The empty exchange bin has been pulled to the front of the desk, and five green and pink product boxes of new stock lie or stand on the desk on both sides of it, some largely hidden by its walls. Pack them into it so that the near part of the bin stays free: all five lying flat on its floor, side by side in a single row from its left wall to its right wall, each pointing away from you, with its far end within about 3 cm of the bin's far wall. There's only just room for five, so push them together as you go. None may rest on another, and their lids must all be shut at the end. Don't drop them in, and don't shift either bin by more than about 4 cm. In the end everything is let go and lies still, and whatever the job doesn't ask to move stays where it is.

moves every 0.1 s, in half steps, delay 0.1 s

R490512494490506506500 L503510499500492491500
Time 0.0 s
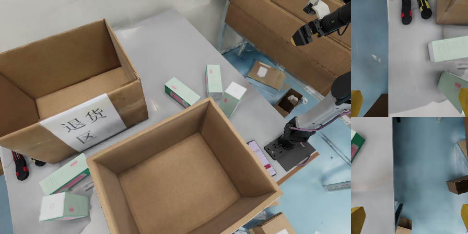C562 R623620401476588542587500550094 L370625251479591536585499553095

R478522490483514511500 L507518499500486479500
R461542480466526520500 L513534501500474463500
R442560472451536526500 L521548500499466449500
R428574465436548533500 L530558496497454435500
R420582458425556536500 L537564495497446423500
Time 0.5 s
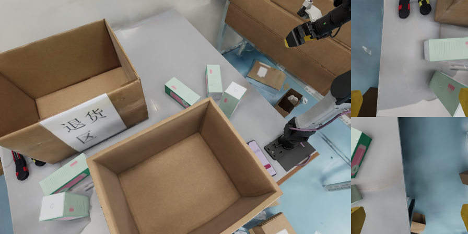C562 R617626399473591532590513541094 L370630252487593534577488562095

R413582451417564538500 L542564498497438416500
R405578449414568539500 L546562500497436411500
R403570448411568537500 L549558502496434409500
R403562448409568536500 L551554503495434406500
R405554452407566535500 L550548505494434408500
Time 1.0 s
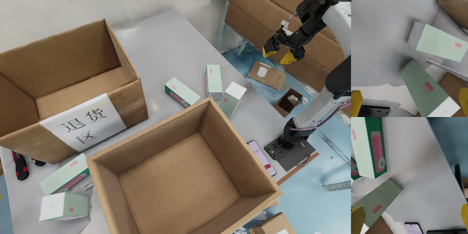C562 R601643393460591499591540495094 L374643251520593532537463585095

R404548451405564534500 L548542508494434408500
R410536457410560530500 L545534509493438414500
R414528461414554528500 L542526512496442417500
R425518470426546523500 L534518512496450429500
R435514473431540521500 L530512512497456436500
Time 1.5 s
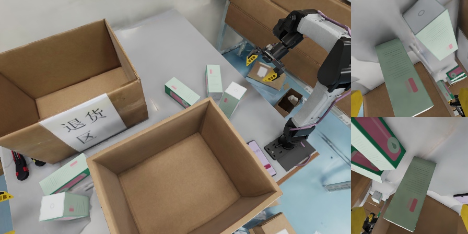C562 R586654386440575472574538445094 L380654251549578540484463591095

R448508478443534516500 L524506511498464446500
R455502482451528514500 L520504509497468452500
R468496487466520511500 L517496507499478465500
R479492488476512510500 L513492505498484474500
R487492490483508506500 L511488504499490481500
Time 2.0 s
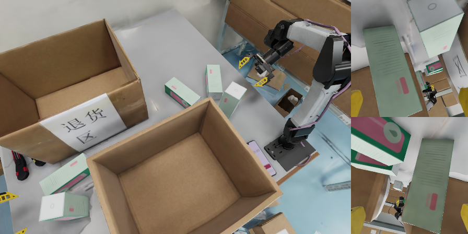C562 R578657384430562465561527425094 L382658252557566548460471587095

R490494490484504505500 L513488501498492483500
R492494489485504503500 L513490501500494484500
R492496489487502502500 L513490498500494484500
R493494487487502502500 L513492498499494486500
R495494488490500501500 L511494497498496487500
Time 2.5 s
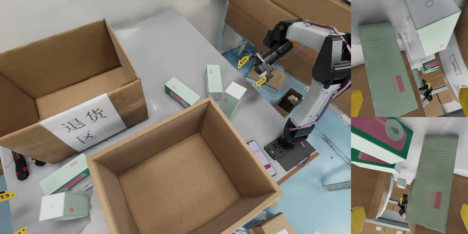C562 R577657384428560465558525423094 L382657253558564551457471586095

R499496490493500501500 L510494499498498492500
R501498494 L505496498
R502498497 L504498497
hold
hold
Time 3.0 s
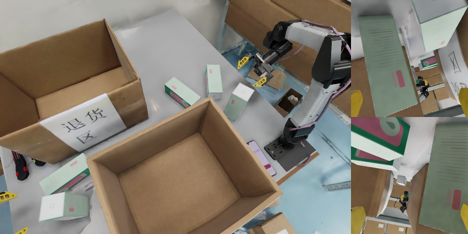C562 R577656382427558463558522422094 L384656253560561551454474585095

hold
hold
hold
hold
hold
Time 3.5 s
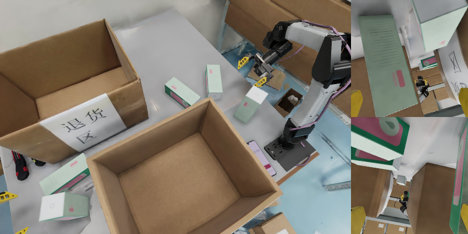C562 R577656382427558463558522422094 L384656253560561551454474585095

R518504496504502497500 L515510502497506496500
R537506491505504496500 L533518502493512492500
R562510484510506494500 L558532507489522483500
R580506483517506494500 L575540510483530477500
R584504480523504492500 L581546511480534475500
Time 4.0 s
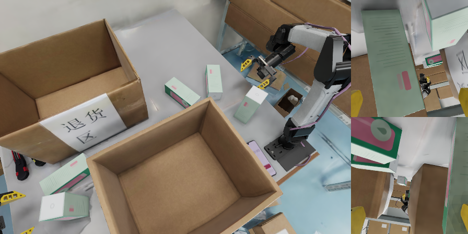C562 R582658380427558464555520419094 L389659253567559545458480588095

R581506478521502491500 L580544508480534475500
R567508478518500492500 L571538505481530480500
R557508479517498491500 L560534504482528483500
R536504485513496493500 L545526502486522488500
R521500491510494494500 L536520502490518490500
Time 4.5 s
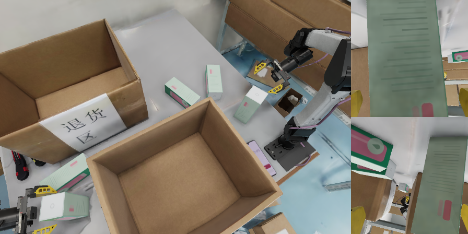C562 R595660377427562473551525418094 L404667255582552523476496597095

R510498494507494495500 L522512498494512494500
R508498493506496497500 L511506497497506498500
R507496495506496497500 L506502497
R507496495505498496500 L504502497
R506496497505498496500 L504502497
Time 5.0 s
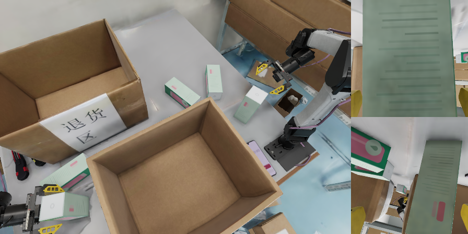C562 R596660376428564474553526419094 L407669256585550517480500598095

R505498498 L504502497
hold
hold
hold
hold
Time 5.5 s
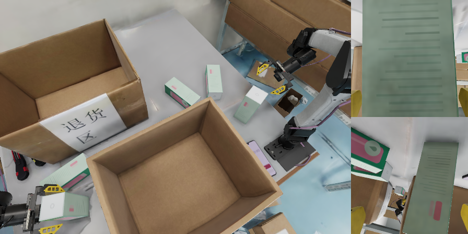C562 R597660376429565474554527420094 L407669256585550516481500598095

hold
hold
R489508487495496502500 L501502498498502499460
R480518475487492502500 L500500500498502499460
R463532452476482503500 L500500500498502499460
R452542439469476503500 L500500500498502499460
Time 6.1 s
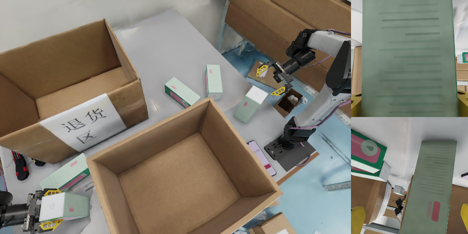C562 R596661374429564471555525420094 L407669255585550516481500598068

R446550433462470502500 L503480499507502508460
R447552431459468500500 L505460498516502516460
R452546442464470498500 L521428491525504530490
R460540448470474497500 L536398485530506540490
R470530463477480496500 L559368480536506547490
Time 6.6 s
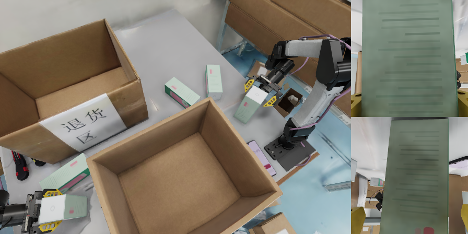C562 R586669361439555444571508430094 L409665255580558516486492599068

R475524470480484498500 L574356475534506551490
R486518481485492498500 L570340482539506554490
R491512488489496499500 L558328494545504555490
R495508493494500499500 L553324504551502556490
R494506494494500499500 L553328507552502554490
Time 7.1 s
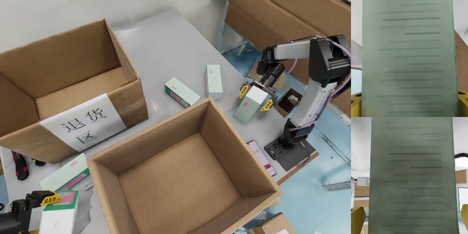C562 R583672357444552435577502436094 L422637251556579526509464593068

R494506494494500499500 L558332511558504553490
R496506495494500499500 L559332521563506551490
R496506495494500499500 L567346535568506547490
R497504496 L575358546568506542490
R497502498 L586392559563504535490
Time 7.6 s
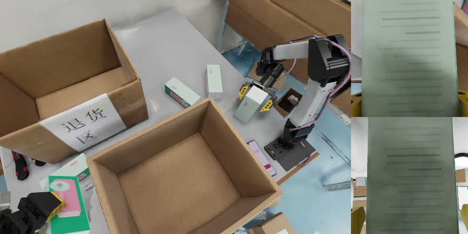C562 R583673356445551434577501436094 L440609249534584541544447572068

L595412569560502531490
L605450574553500525490
L615470578548500520490
L615504582540496515490
L617522586537496511490
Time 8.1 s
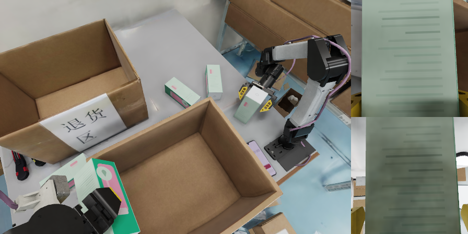C562 R582673356445550433577500436094 L464608254518585549573455552069

L604546588532496509490
L591568587528496511490
L568586588524494511490
L553596586524496511490
L529602580525496509490
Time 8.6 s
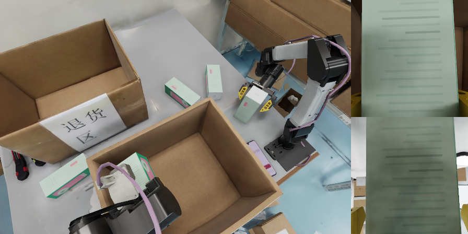C562 R582673356445550433577500436094 L480632263500588547583474549069

L513604576525498509490
L499596568523498508490
L489586565522498505490
L486570558520498504490
L486558550520498504490
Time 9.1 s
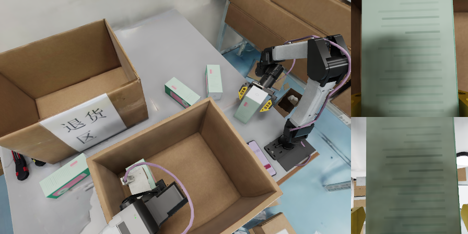C562 R582673356445550433577500436094 L477663267485589542587492548069

L495540545519498504490
L499530543516498504490
L502520542516498504490
L499514538514496503490
L497506535515496502490
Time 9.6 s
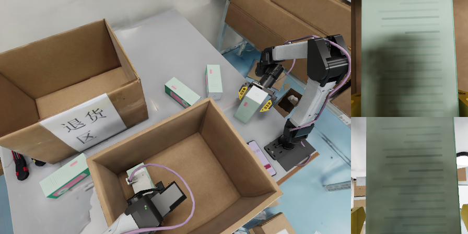C562 R582673356445550433577500436094 L474677267478589539588501548069

L497500535515496502490
L499498531514498499490
L498496529514498499490
L499494527513498498490
L500492525511498497490
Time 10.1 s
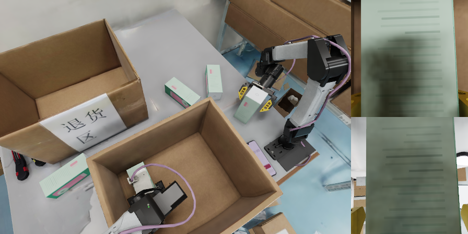C562 R582673356445550433577500436094 L473678268475588540588503548069

L500492525511498497490
L500492525511498497490
L501492523511498497490
L501490519508498498490
L504490514508498498490
L504490509507500499490
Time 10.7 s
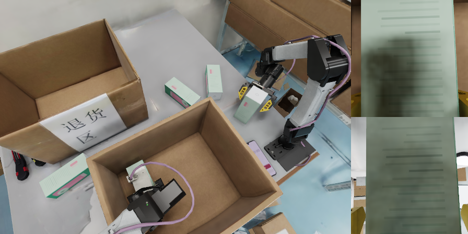C562 R582673356445550433577500436094 L473679270476588542587501549069

L503490506
L503492504
L503492502
L502494501
L503494499
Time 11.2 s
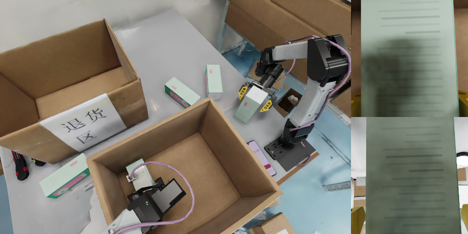C562 R582673356445550433577500436094 L473678272475586544587500549069

L503494499
L503494499
L502494501
L502494501
L502496501
L502496501
L502496501
L502496501
L502496501
L502496501
R500500500500500500460 L502496501501500498516
R500500500500500500460 L500496500499500497516
R500500500500500500460 L500496500499500497515
R500500500500500500460 L500502496
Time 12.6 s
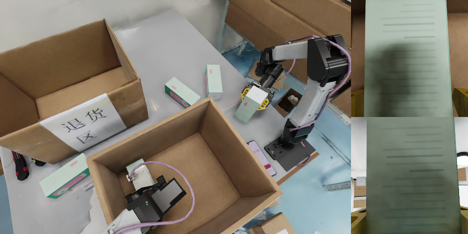C562 R582673356445550433577500436068 L473677272475586546587499549083

R500500500500500500460 L502508492
R500500500500500500460 L502512492
L497500489497500498500
L493488487498500495500
R497480501512500502490 L492470489503500490500
R495462502524498506490 L492460489505500487500
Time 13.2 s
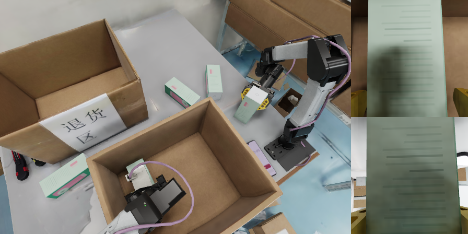C562 R582673356445550433577500436068 L473674273477585547587496549083

R485424494544494508490 L498460492505500487500
R473392487556492511490 L503464495504500489500
R457358467560488511490 L510452503503496486500
R446340456560486511490 L514430512505492482500
R441332442556486511490 L518390526510486474500
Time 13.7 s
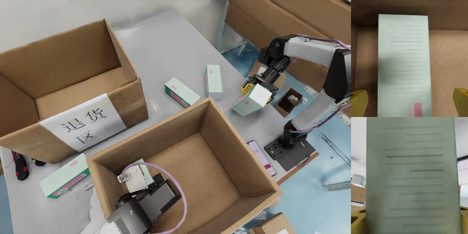C562 R577658355447568449582525448068 L474664273484583553586486549083

R440332435553486511490 L512366532511480467500
R442336431552488513490 L501350535511474463500
R442340431554490514490 L493348533509472459500
R442342431558492519490 L477356529507470458500
R439342432561494522490 L465368526505470457500
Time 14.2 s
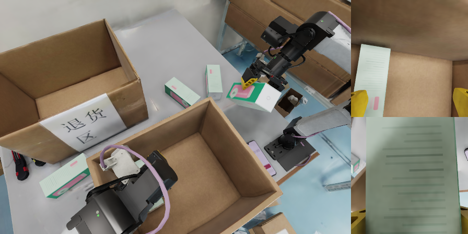C562 R564627340449580468586546480068 L477631282497577563572458555083

R433348431561496530490 L438398516497468460500
R425352433561498534490 L422420509492468461500
R407382432558500535490 L393454495486466463500
R393404434557502534490 L373468482483464461500
R383442430551506531490 L357496469480460457500
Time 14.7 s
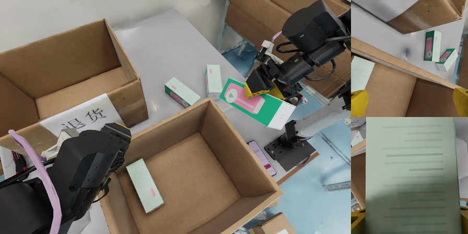C562 R551603317445582486580557517068 L460607287501573568543438566083

R374464430547508531490 L353516464480458454500
R373502436541510525490 L364556465477458455500
R367520440537512525490 L376580477477458455500
R369546452534512521490 L390604487480460454500
R370560458532510520490 L398608498484460455500
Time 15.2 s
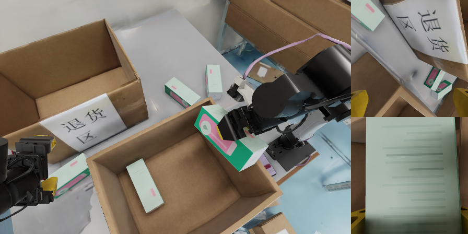C562 R532612296450586505580544541068 L424612278496582558502442582083

R383580481530510517490 L404610504491462454500
R393598495532510513490 L406606509497462455500
R411610517531510510490 L407608508501464457500
R422614530531508510490 L406606509504464459500
R442608539529506509490 L415598510507466463500
